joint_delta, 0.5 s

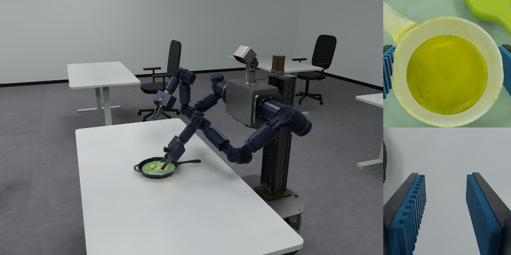R joints 166 -115 67 85 3 -128 -153, 590 -208 232, 57 10 -82, 18 -98 0, 24. L joints -127 -112 153 -78 7 90 -53, 626 40 41, 60 -14 -79, -23 -97 0, 56. Torso joints 404. Base. Head 0 48. Camera 1111 1622 859, -36 -87 -34, -92 38 0

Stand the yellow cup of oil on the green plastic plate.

R500500500500500500500498 L519488483503526498518459 B500500500
